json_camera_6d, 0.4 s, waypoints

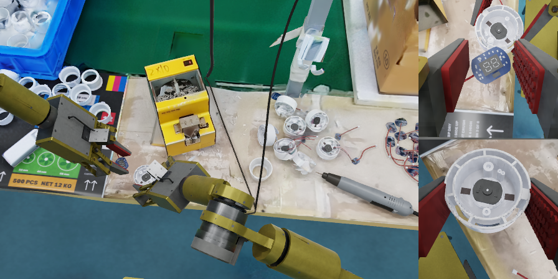R -137 87 939, -50 0 86, 62 -70 36, 51. L -184 45 886, 47 41 78, -4 89 -44, 34. Camera 947, 0 -45 -89
{"right": {"position": [-0.137, 0.087, 0.939], "rotation": [-0.605, -0.714, -0.351, 0.617, -0.700, 0.359], "gripper": 0.051}, "left": {"position": [-0.184, 0.045, 0.886], "rotation": [0.883, -0.175, -0.436, -0.041, 0.895, -0.444], "gripper": 0.034}}

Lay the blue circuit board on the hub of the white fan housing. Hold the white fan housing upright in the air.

{"right": {"position": [-0.137, 0.087, 0.939], "rotation": [-0.605, -0.714, -0.352, 0.617, -0.700, 0.359], "gripper": 0.046}, "left": {"position": [-0.153, 0.057, 0.902], "rotation": [0.882, -0.176, -0.436, -0.041, 0.895, -0.445], "gripper": 0.028}}
